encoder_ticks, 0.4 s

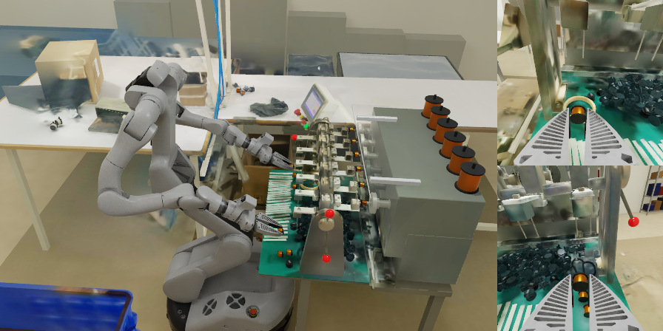R joints -120 -28 1 -133 38 -28 -21, 498 -245 139, 88 6 -46, 1 -100 -10, 28. L joints 113 30 3 -122 -36 24 19, 532 267 103, 88 -3 -47, -1 -100 5, 28. Camera 515 -1549 1341, -9 82 -56, 99 11 0
679,1725,2056,531,2478,1725,1811,28,3333,2393,2083,658,1633,2326,2268,28

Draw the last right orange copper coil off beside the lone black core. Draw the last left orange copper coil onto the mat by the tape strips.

677,1705,2055,706,2406,1864,1892,17,3286,2370,2153,789,1706,2241,2259,17
